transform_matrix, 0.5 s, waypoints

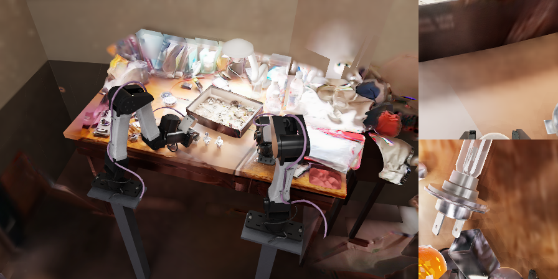R 309 -241 33, 44 -13 -89, -90 1 -44, 31. L 351 106 46, 79 -46 -42, -50 -87 1, 16. Camera -674 -285 1038, 69 22 -68, 30 -95 0
right matrix: -0.065 -0.896 0.439 0.309 -0.991 0.007 -0.132 -0.241 0.116 -0.444 -0.889 0.033; gripper: 0.031
left matrix: 0.363 -0.498 0.787 0.351 -0.202 -0.867 -0.455 0.106 0.910 0.007 -0.416 0.046; gripper: 0.016

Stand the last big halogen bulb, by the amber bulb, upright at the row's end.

right matrix: -0.043 -0.897 0.440 0.307 -0.993 -0.009 -0.117 -0.240 0.109 -0.442 -0.890 0.025
left matrix: 0.383 -0.499 0.778 0.350 -0.213 -0.867 -0.451 0.107 0.899 0.007 -0.438 0.042; gripper: 0.009
